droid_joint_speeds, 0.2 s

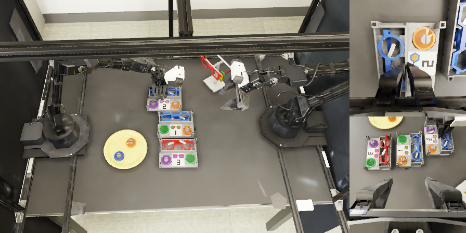R joints -3 -39 51 -2 35 2, 21 -177 213, 5 71 -70, 100 -8 0, 63. L joints 24 21 12 -8 44 33, 172 41 37, -1 -24 -97, -100 5 0, 3. Camera -628 38 1175, 52 -3 -86, -5 -100 0

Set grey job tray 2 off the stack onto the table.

[0.00, 0.00, 0.00, 0.00, 0.00, 0.00, 0.01, 0.00, 0.02, 0.03, -0.01, -0.04, 0.01, 1.00]
